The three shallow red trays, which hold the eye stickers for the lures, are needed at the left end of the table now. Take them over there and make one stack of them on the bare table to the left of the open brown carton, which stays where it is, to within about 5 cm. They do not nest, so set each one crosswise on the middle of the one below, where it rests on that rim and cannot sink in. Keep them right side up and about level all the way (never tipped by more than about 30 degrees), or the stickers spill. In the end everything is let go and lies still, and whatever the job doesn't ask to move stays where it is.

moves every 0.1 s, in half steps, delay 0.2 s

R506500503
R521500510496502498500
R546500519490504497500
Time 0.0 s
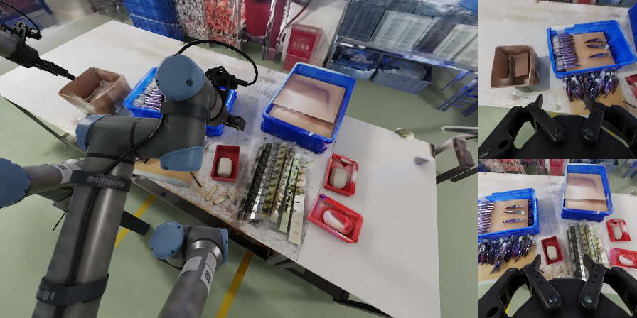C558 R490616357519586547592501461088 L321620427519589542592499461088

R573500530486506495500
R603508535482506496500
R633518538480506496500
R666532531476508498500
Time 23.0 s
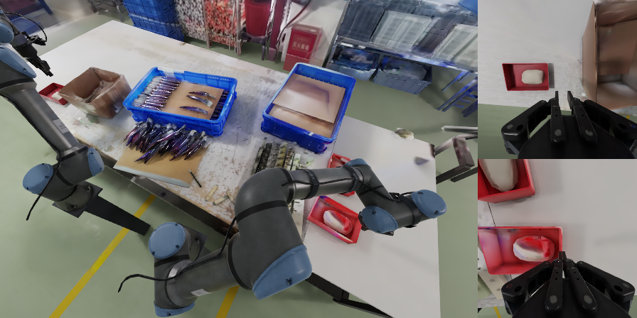C558 R630704291500600500583500444015 L218668505500600500592500462022

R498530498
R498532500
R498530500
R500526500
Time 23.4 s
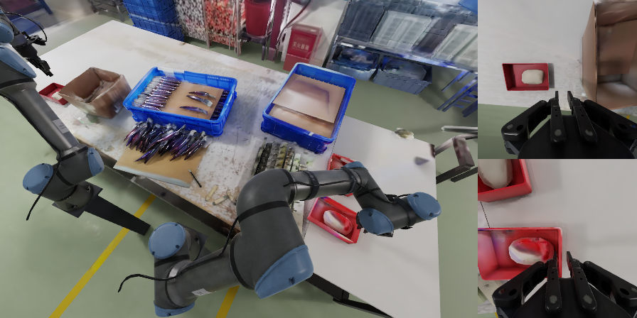C558 R630709290500600500583500444022 L218668505500600500592500462022

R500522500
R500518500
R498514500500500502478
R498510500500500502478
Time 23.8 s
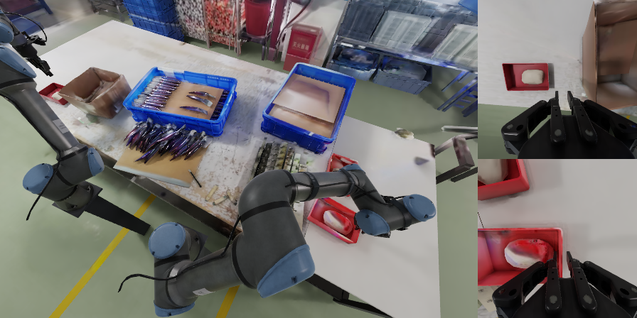C558 R630712290500600500583500444022 L218668505500600500592500462022

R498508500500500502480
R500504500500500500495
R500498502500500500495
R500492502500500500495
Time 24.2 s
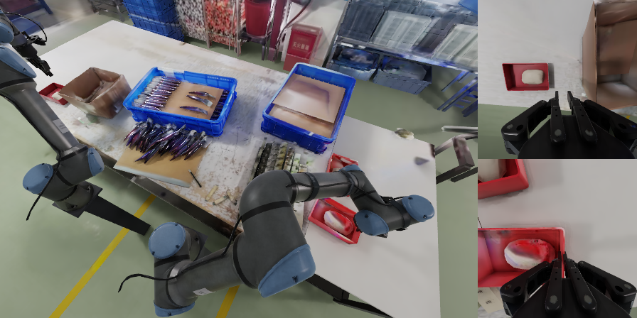C558 R630713290500600500583500444005 L218668505500600500592500462022

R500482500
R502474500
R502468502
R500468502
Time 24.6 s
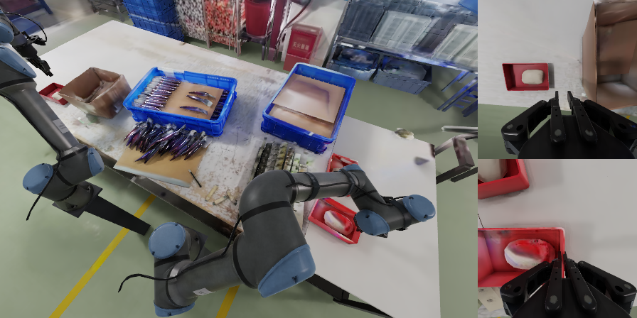C558 R630711290499600500583500443005 L218668505500600500592500462022

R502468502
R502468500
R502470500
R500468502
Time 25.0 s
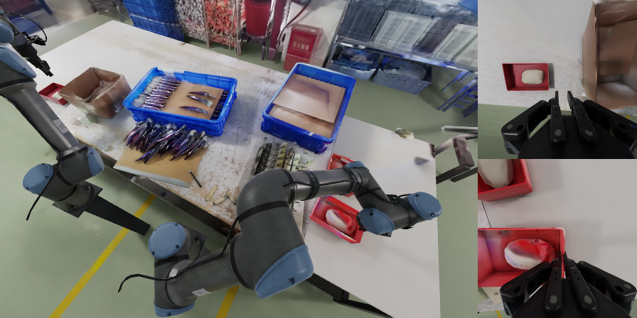C558 R630706290499600500583500443005 L218668505500600500592500462022

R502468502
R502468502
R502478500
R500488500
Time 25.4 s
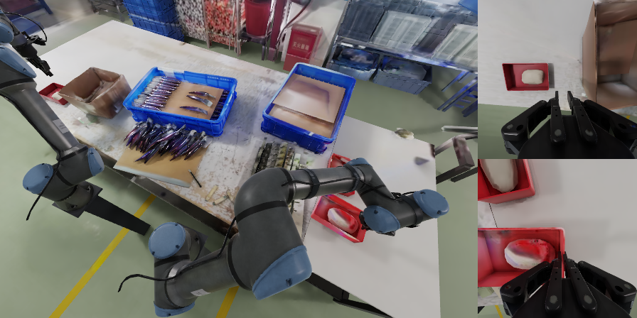C558 R630701290499600500583500443005 L218668505500600500592500462022

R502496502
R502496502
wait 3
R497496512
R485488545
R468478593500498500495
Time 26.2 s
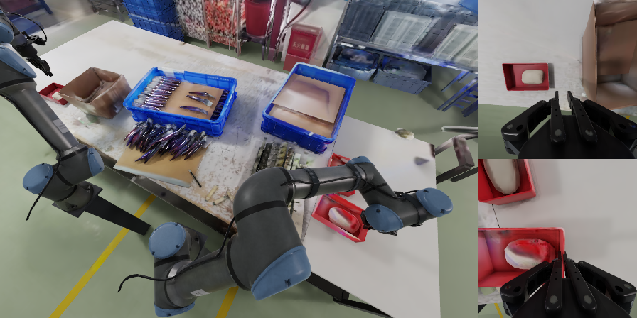C558 R630700291500600500582500443005 L218668505500600500592500462022

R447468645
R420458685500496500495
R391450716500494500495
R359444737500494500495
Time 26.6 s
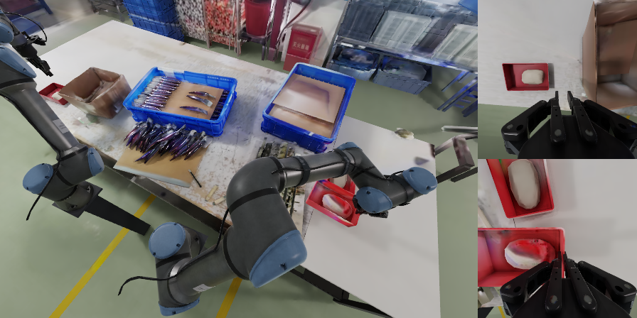C558 R622695314500600500583500444005 L218668505500600500592500462022

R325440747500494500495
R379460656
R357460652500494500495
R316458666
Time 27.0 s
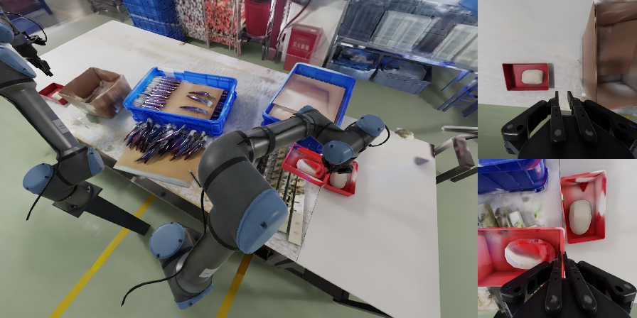C558 R595684356500600500585500448005 L218668505500600500592500462022

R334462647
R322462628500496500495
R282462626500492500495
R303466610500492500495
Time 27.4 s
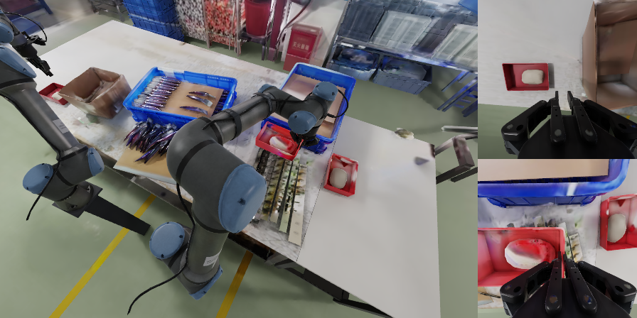C558 R569678379500600500586500449005 L218668505500600500592500462022

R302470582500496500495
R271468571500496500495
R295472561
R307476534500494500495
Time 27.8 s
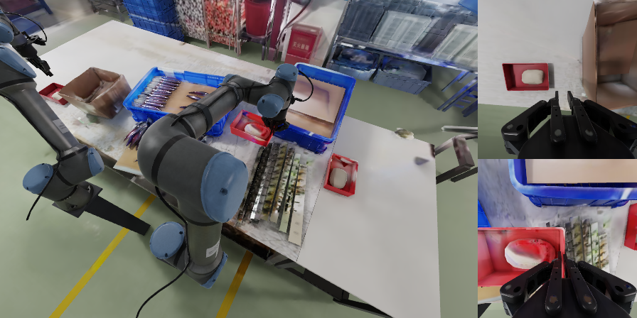C558 R525671400500600500588500453005 L218668505500600500592500462022

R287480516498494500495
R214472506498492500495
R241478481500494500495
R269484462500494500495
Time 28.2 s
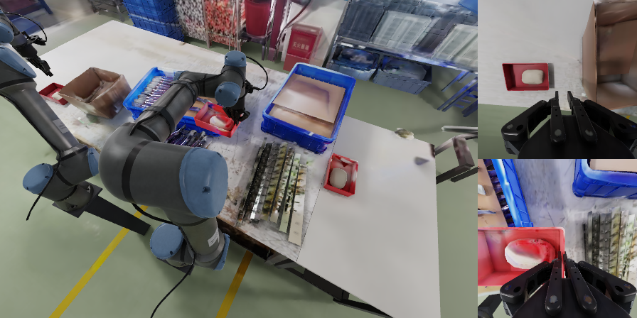C558 R484667404500600500590500457005 L218668505500600500592500462022

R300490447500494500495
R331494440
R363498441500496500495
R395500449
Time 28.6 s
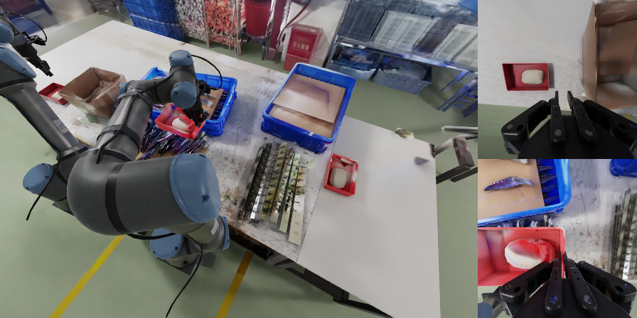C558 R445664396500600500592500460005 L218668505500600500592500462022

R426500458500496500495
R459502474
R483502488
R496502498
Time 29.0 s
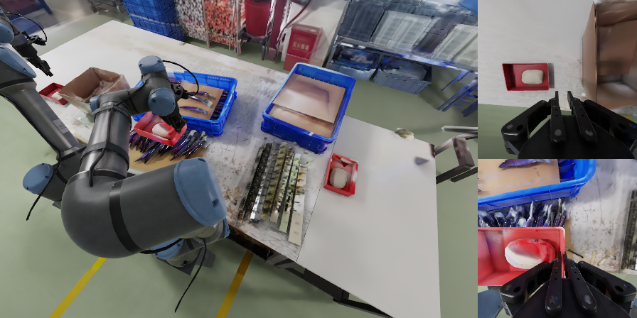C558 R430663388500600500592500462005 L218668505500600500592500462022

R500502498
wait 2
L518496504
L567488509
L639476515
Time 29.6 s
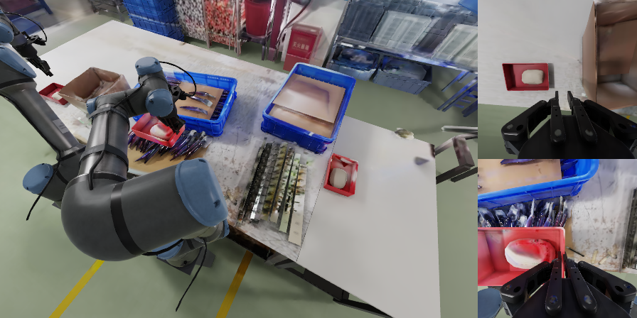C558 R429664388500600500592500462005 L218668505500600500592500462022

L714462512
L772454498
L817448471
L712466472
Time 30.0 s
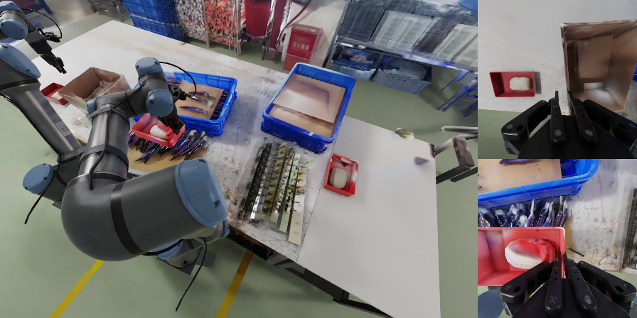C558 R429664388500600500592500462005 L253663507501600500592499462022

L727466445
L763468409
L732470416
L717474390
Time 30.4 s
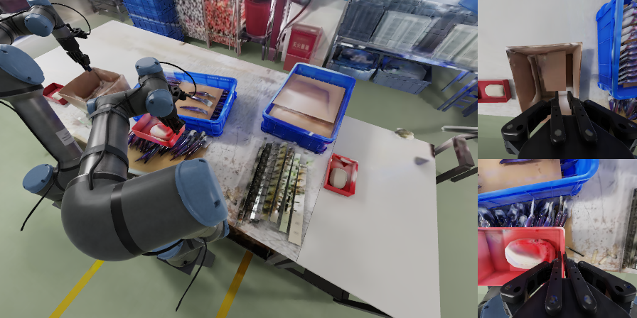C558 R429664388500600500592500462005 L301657497501600499592499462022

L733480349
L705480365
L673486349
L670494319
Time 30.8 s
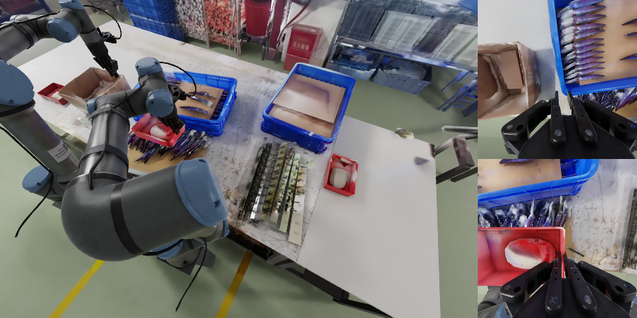C558 R429664388500600500592500462005 L342653472500600500592500462022

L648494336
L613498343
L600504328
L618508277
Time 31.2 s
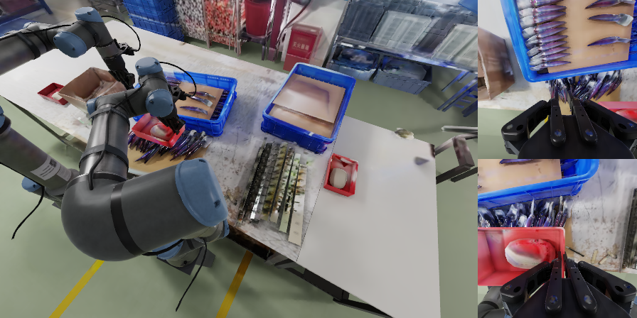C558 R429664388500600500592500462005 L365652447500600500592500462022

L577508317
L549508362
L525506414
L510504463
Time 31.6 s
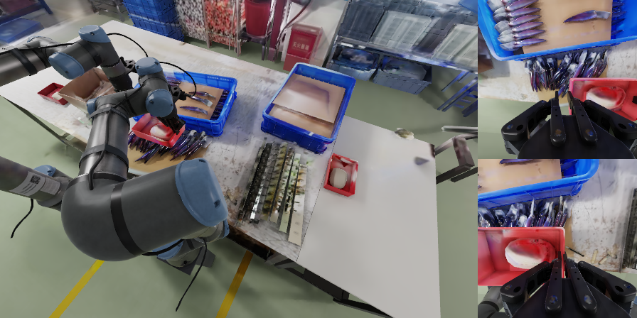C558 R429664388500600500592500462005 L383654411500600500592500462022

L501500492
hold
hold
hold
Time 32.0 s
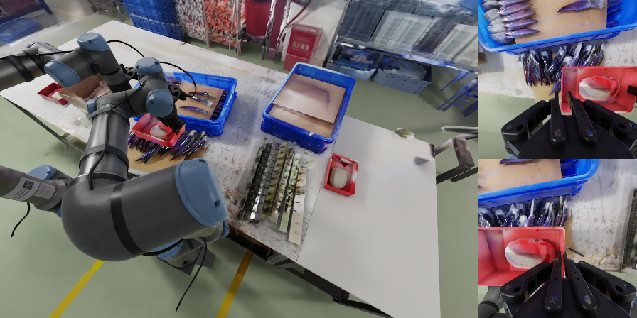C558 R429664388500600500592500462005 L384654406500600500592500462022

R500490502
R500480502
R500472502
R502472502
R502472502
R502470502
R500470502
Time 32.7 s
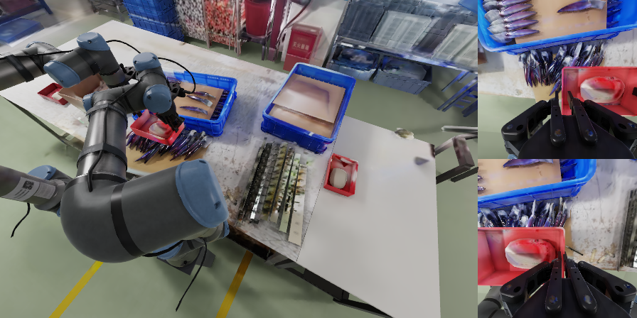C558 R429659388500600500592500462005 L384654406500600500592500462022

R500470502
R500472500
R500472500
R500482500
